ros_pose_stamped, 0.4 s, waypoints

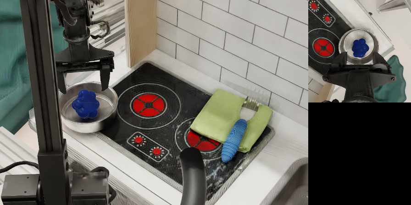R 213 193 67, 3 2 -100, -73 69 -1, 56. Camera -169 -268 611, 54 45 -71, 64 -77 0
pose: {position: {x: 0.2126, y: 0.1927, z: 0.0673}, orientation: {x: -0.396, y: 0.918, z: 0.004, w: 0.016}}
gripper: {position: 0.0560}

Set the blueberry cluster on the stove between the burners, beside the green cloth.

pose: {position: {x: 0.2093, y: 0.1899, z: 0.0223}, orientation: {x: -0.396, y: 0.918, z: 0.000, w: 0.006}}
